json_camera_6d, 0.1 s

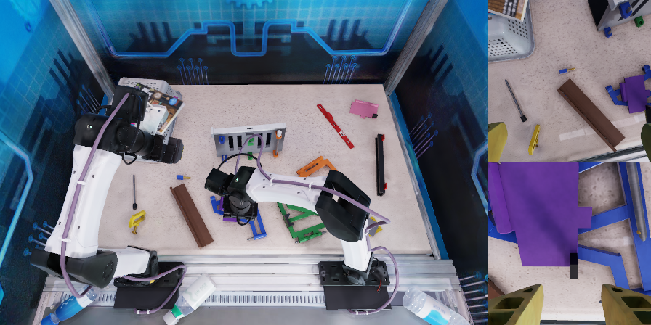R -16 163 944, -6 46 89, 100 9 2, 39. L -223 -37 775, 12 8 99, 97 19 -13, 93. Camera 970, -1 -49 -87
{"right": {"position": [-0.016, 0.163, 0.944], "rotation": [0.067, -0.885, 0.462, 0.996, 0.086, 0.021], "gripper": 0.039}, "left": {"position": [-0.223, -0.037, 0.775], "rotation": [0.202, -0.978, 0.052, 0.973, 0.194, -0.129], "gripper": 0.093}}

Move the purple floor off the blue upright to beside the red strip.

{"right": {"position": [-0.016, 0.173, 0.960], "rotation": [0.074, -0.888, 0.454, 0.996, 0.088, 0.009], "gripper": 0.039}, "left": {"position": [-0.224, -0.037, 0.775], "rotation": [0.201, -0.978, 0.052, 0.973, 0.193, -0.129], "gripper": 0.093}}
